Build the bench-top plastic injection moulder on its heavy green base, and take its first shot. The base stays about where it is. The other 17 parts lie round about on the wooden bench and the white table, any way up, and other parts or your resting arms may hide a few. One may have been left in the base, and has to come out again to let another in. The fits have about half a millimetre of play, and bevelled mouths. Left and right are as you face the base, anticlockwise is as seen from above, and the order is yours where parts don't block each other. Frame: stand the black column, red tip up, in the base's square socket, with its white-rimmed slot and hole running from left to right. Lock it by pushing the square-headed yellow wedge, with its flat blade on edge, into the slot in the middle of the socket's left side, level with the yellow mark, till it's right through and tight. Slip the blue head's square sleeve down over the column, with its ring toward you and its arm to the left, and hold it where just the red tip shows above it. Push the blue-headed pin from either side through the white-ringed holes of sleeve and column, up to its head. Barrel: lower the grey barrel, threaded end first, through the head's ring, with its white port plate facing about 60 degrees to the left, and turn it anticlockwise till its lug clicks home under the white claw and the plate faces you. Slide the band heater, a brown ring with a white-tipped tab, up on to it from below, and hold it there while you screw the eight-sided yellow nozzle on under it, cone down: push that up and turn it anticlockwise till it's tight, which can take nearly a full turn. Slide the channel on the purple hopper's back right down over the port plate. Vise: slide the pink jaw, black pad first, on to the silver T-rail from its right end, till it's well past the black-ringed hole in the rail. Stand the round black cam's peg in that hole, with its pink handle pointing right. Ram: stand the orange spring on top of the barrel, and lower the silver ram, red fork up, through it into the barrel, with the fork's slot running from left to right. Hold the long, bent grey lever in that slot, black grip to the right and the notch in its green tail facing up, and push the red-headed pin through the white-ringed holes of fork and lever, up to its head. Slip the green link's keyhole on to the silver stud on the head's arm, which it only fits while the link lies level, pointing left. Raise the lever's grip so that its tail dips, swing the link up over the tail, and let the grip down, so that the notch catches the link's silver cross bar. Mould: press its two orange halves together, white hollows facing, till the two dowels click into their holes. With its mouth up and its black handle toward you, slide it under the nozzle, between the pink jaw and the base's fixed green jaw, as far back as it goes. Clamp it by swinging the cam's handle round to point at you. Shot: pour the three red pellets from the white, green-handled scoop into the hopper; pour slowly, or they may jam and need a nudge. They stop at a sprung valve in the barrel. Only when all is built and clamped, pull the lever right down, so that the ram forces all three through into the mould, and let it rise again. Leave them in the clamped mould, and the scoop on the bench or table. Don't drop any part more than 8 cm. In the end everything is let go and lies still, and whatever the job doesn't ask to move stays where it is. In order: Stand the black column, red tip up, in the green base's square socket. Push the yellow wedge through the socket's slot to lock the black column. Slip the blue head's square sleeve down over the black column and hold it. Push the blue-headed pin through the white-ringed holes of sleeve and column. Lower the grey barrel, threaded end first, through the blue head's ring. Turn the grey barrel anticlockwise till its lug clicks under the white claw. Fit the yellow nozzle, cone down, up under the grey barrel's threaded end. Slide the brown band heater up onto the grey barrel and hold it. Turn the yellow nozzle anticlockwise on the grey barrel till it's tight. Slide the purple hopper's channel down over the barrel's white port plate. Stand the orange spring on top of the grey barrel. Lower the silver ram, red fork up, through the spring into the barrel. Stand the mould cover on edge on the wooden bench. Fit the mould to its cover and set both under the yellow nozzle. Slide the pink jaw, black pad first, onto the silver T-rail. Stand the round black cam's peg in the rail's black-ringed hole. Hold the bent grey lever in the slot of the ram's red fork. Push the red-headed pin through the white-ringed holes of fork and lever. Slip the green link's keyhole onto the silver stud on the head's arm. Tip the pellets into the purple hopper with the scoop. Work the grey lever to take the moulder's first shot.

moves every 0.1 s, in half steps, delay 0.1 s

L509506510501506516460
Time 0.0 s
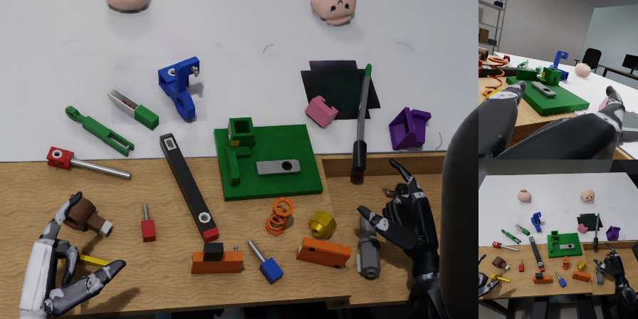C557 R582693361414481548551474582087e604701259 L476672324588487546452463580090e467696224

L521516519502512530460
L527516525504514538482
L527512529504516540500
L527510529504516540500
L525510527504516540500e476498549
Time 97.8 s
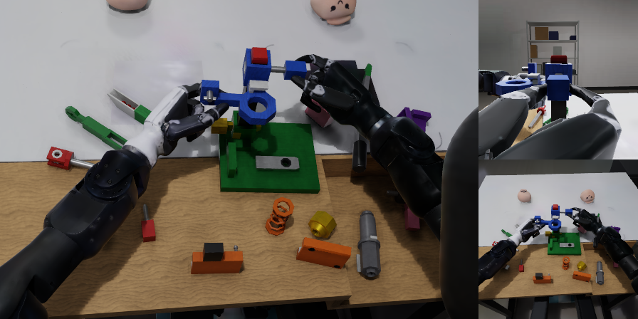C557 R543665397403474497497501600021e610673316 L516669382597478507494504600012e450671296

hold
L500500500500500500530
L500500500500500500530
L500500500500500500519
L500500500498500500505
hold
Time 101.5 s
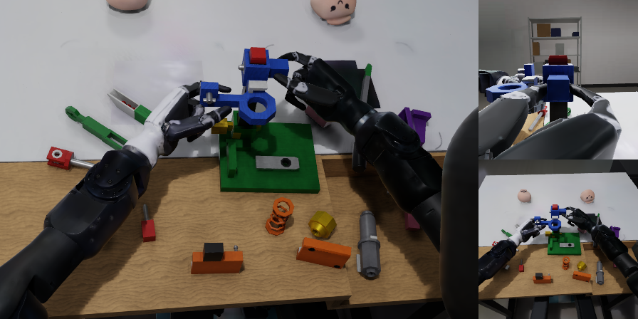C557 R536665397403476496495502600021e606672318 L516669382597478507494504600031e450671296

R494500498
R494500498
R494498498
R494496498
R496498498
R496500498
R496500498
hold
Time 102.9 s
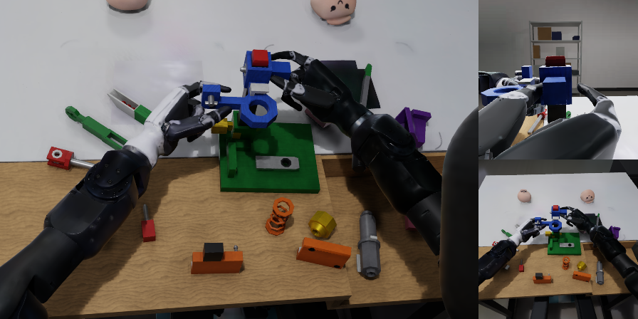C557 R535665397404474495495501600037e604672318 L516669382597478507494504600031e450671296

R508502502
R506502502
R504502502
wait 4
R526496501500500500514 L488520499
R552492503500500500514 L476538497
R574496500504500494509 L462552496
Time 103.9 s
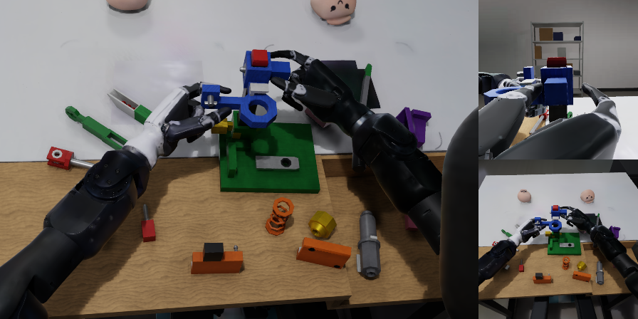C557 R536664397404473494493501600048e606672317 L515670382597478506495504600031e450671295

R580504494509500488500 L458556494500496500500
R565516485513498481500 L445536483506490508500e488526459
R547524476517498475500 L435516473509488514500e471518446
R531524476517498477500 L437504469507488512500
R529524475517496479500 L431504469507486516500
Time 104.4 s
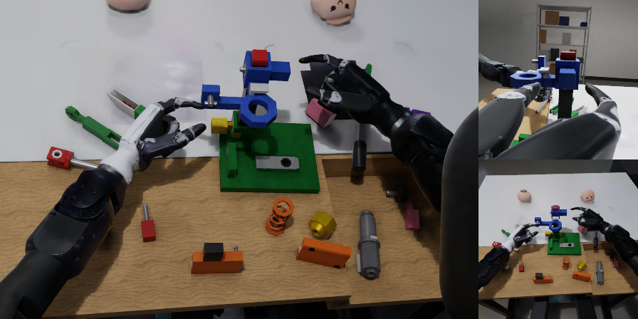C557 R549665394402484490491494599051e617671316 L507677379598482509491500600031e449675290

R527526475519496477500 L422496466509482518500
R525524477517496477500 L423492468509484518500e459498440
R527524475517496477500 L424492466509484518500e463498438
R527524473519494477500 L424496462509484518500
R527522475519496479500 L434500461507486518500
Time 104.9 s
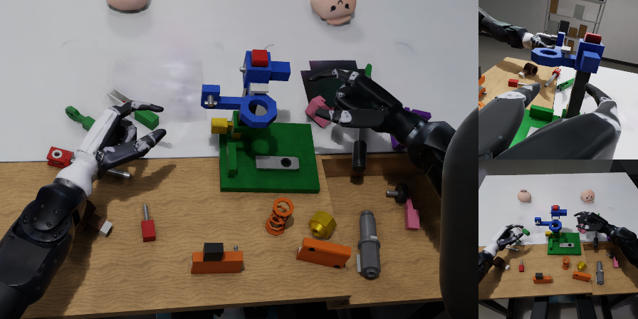C557 R554670387401505484483480597051e626671313 L490674372598495521479488597031e439674278

R529526471521496473500 L455504476503490512500
R532532464524494469500 L476500491502494506500e497506480
R538532464526492467500 L490500498e507514488
R540534466526494467500e539500474
R540532466528492467500e537502472 L506508496
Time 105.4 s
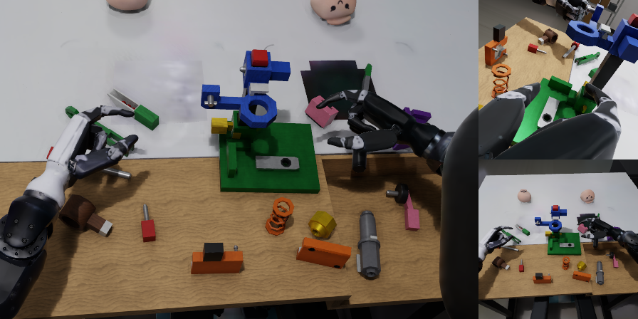C557 R558676379406529480472469591051e634669309 L481673369596501528473483595031e435672271

R536532462526492469500 L504506496
R536536460524492469500
R536534460526490467500
R538534464526490467500
R538530466526490469500 Le510512497
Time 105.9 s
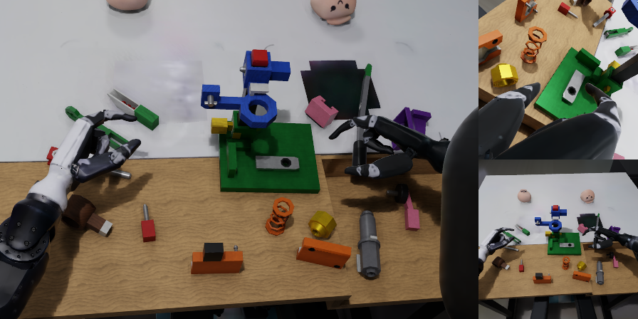C557 R566685370421559484453459578051e643668303 L482674368596501527474484595031e435673270

R538532464528490469500 Le510514497
R536532462528490469500
R536534462526490469500
R536532462524490469500
R534532462526488469500
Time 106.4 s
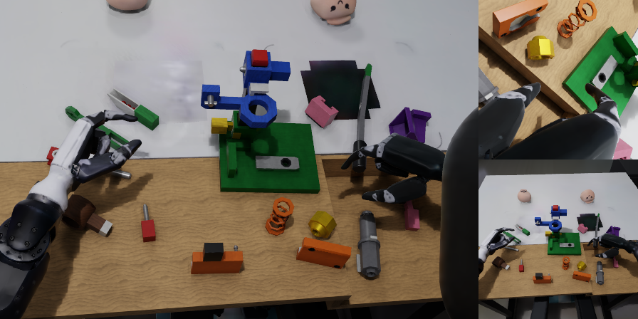C557 R574692361441581494435458563051e651665297 L482674368596501527474484595031e436675270

R534532462526488469500
R534534462526488469500
R532534462524488469500
R530534459524486469500
R528532459525486471500e531472482 Le508510498
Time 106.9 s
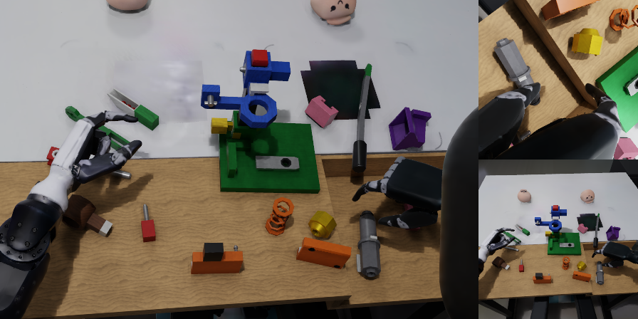C557 R581700353465593508418465546051e658662291 L482675368596502527474484595031e437675270

R528532461523486471500e529468483 Le508510498
R532528466526486469500
R527524471527486471500
R518526465523484473500
R509522472513490483500e510488493
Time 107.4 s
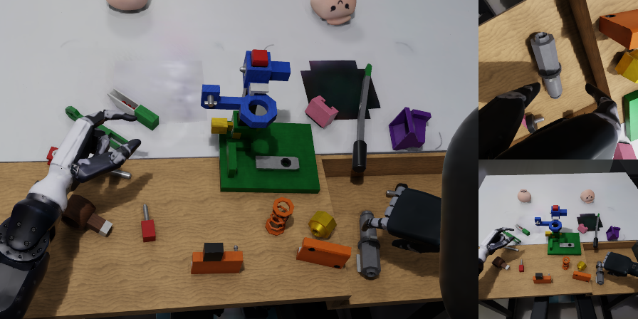C557 R587708345487596526406480529051e663658287 L482674368596501527474483595031e437676270

R507518478513492485500e508488498
R509516484517490483500
R505510484517490485500
R501508486508494490500
R501512486506494490500
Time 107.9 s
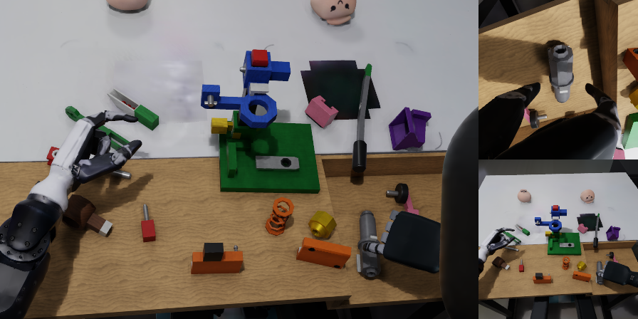C557 R589712340498593537402490519051e664657285 L482675368596502527474484595031e438676270

R502512490508494490500
R501512486508494490500
R501512486508494490500
R499512486508494490500
R501512488506494490500
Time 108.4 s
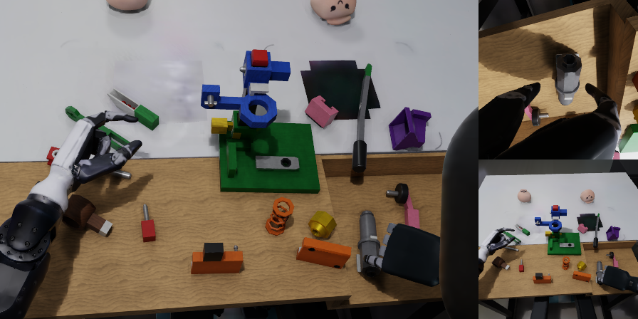C557 R590715337504590543401498515052e664658284 L482675368596502527474484595031e438676270

R496506492504496496500 Le508508498
R496502496 Le508508498
hold
hold
hold
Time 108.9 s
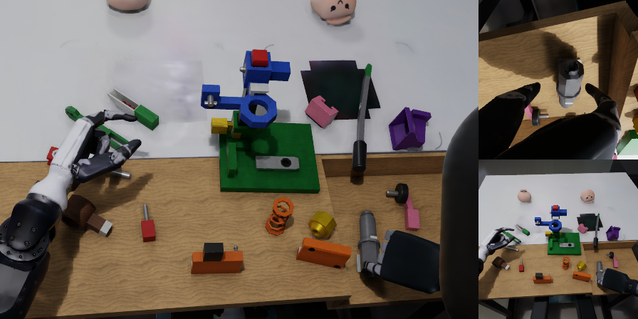C557 R590716336506589545401500513052e664659283 L482674368596501527474484595031e438677269

hold
R494514508
R491526512
R487530513
R488520509
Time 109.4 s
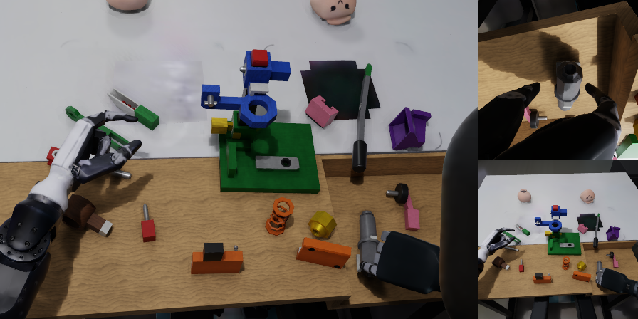C557 R589719337506589545401501513052e663660284 L482675368596501527474484595031e438677269

R490516509
R492514508
R494514508
R492512508
R494512510
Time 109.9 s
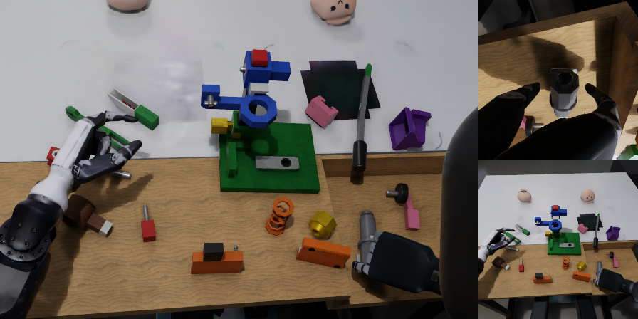C557 R588723339506589545401500514052e661663285 L482675368596502527474484595031e438677269

R494512510e493500516
R496506506e495496514
R498498508
R498494508
R498496504
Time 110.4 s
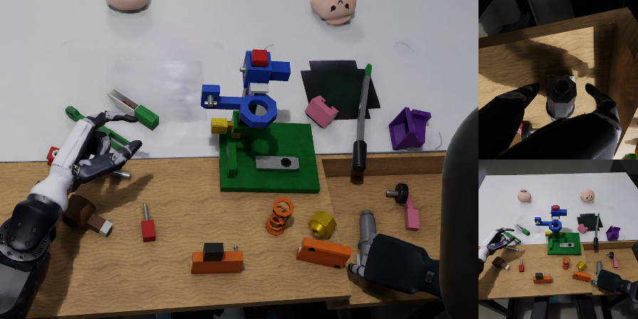C557 R587725339506589545401501512052e659664286 L482675368596502527474484595031e438677269

R498498504
hold
hold
hold
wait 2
R500500500500500500460
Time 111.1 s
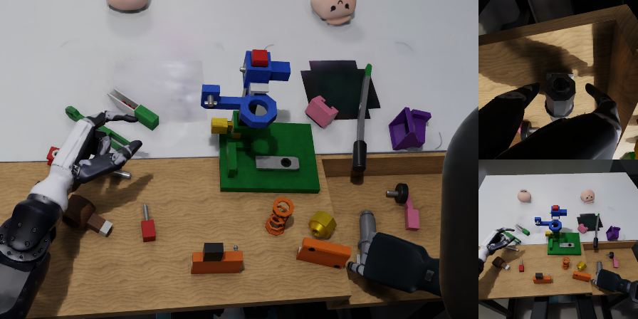C557 R587725339506589545401501512052e659664287 L482675368596502527474484595032e438677269

R500500500500498500460
R500500500500500500466
R502500500500500500473
R502500498500500500473
R502500498500500500473
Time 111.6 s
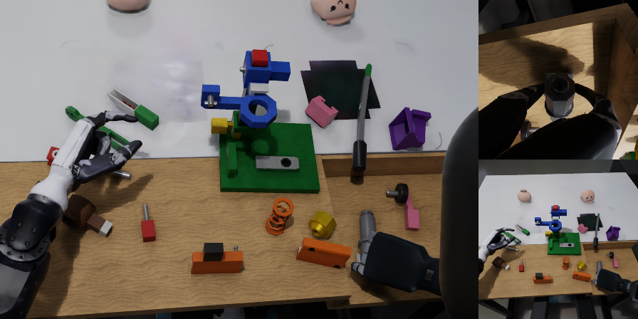C557 R587725340506589545401500512031e660663287 L482675368596502527474484595032e438677269

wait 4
R500474502
R498448502498500502490
R499432512486506507490
R503430524477512513490
R500434534477514513490
R494438534475514513490
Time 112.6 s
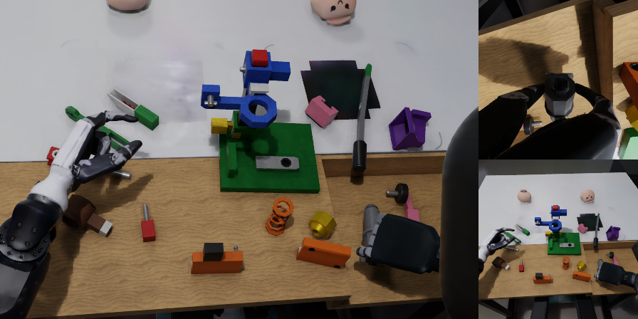C557 R586714341501595532402494519031e661658290 L482675368596502527474484595032e438677269

R484440533475514515490
R478438537475514517490
R472434537475514517490e488464547
R468430536475514517490e484464549
R464420542477512517490
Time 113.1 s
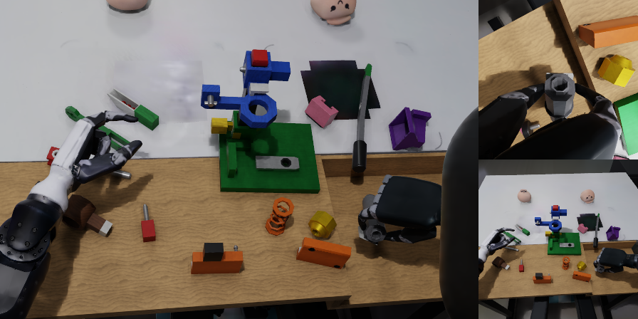C557 R582702346490599509406487533031e660652298 L482675368596502527474484595032e438677269

R458414544477512517490
R452408546477514517490
R448402545477514519490
R444396543477512519490
R444394543477512517490
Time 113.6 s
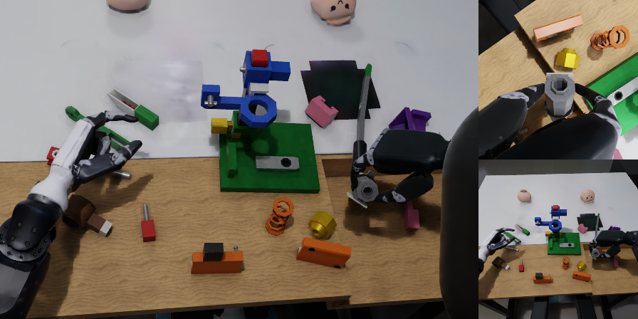C557 R572681354473595485415483550031e654644310 L482675368596502527474484595032e438677269

R442392541479512515490
R440392539481512515490
R436392535483512515490
R434394535481512515490
R430396533481512515490
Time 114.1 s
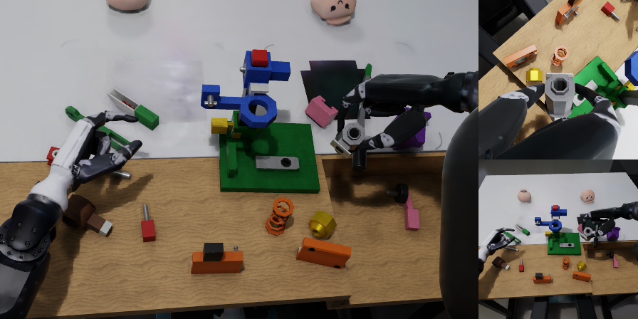C557 R560658363457586471425485565031e643636321 L482675368596502527474484595032e438677269

R428398532479512515490
R418404532477512517490
R412412534477514517490
R415438526479512515490
R434452529490512509490
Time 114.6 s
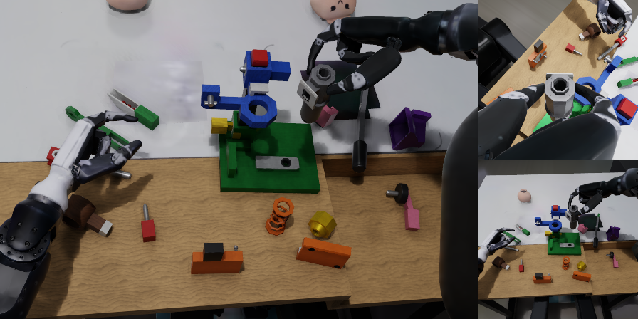C557 R543640371442570459437493577031e630626331 L482675368596502527474484595032e438677269

R449458523494508510490
R457474516492506508490
R474488509494504504490e480470505
R476498505496502502490
R480496507498502504490
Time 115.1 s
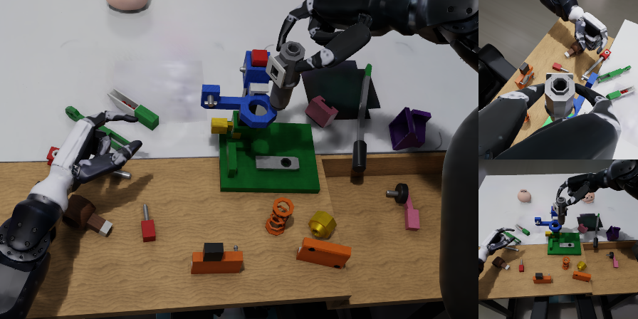C557 R534636376436564458443497582032e622616334 L482675368596502527474484595032e438677269

R480498505498502504490
R482504501496502504490e490480501
R482506501494502504490e490474501
R488500507
R486492509500502504490
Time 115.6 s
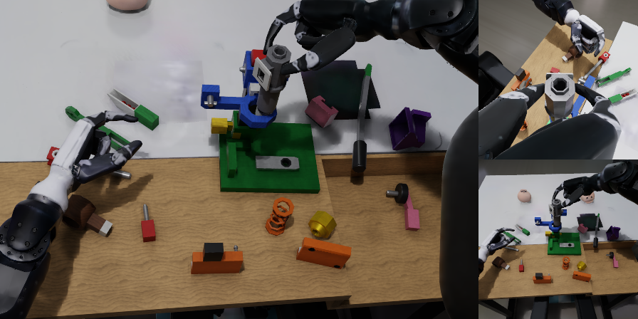C557 R530638377433561457445499583032e620614335 L482675368596502527474484595032e438677269

R488498503
R490500498e494482500
R496500498e498480500
R500492502
R498486502
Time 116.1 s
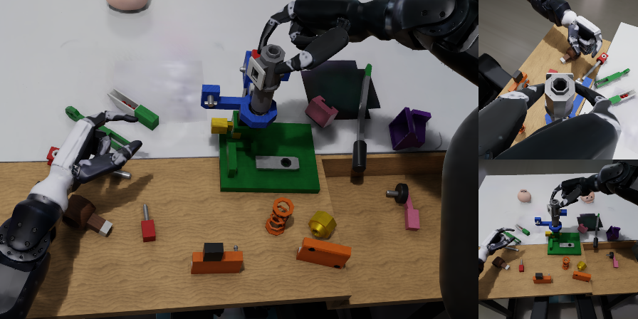C557 R528639377433560456445499584032e618612335 L482675368596502527474484595032e438677269

R500492500
hold
hold
hold
hold
